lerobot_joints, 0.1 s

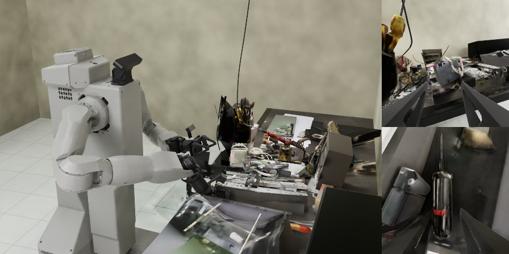R joints -81 -61 94 114 -112 -38 -46, 611 -192 22, 56 12 -82, 35 -93 10, 49. L joints -13 46 -23 -139 21 5 -36, 456 156 127, 96 -18 22, -16 -98 -11, 63. Torso joints -555. Base. Camera 1118 -1645 920, -37 87 -34, 92 39 0
{"right_j1.pos": -81.2, "right_j2.pos": -60.6, "right_j3.pos": 94.1, "right_j4.pos": 114.0, "right_j5.pos": -112.3, "right_j6.pos": -38.2, "right_j7.pos": -45.9, "right_grip.pos": 54, "left_j1.pos": -13.2, "left_j2.pos": 46.0, "left_j3.pos": -23.4, "left_j4.pos": -139.4, "left_j5.pos": 21.2, "left_j6.pos": 5.1, "left_j7.pos": -36.0, "left_grip.pos": 70, "t1.pos": -555.0, "forward.pos": 0.0, "left.pos": 0.0, "turn_left.pos": 0.0}

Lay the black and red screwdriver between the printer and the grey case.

{"right_j1.pos": -81.1, "right_j2.pos": -60.5, "right_j3.pos": 94.1, "right_j4.pos": 114.0, "right_j5.pos": -112.2, "right_j6.pos": -38.2, "right_j7.pos": -45.9, "right_grip.pos": 54, "left_j1.pos": -13.2, "left_j2.pos": 46.0, "left_j3.pos": -23.4, "left_j4.pos": -139.4, "left_j5.pos": 21.2, "left_j6.pos": 5.1, "left_j7.pos": -36.0, "left_grip.pos": 72, "t1.pos": -555.0, "forward.pos": 0.0, "left.pos": 0.0, "turn_left.pos": 0.0}
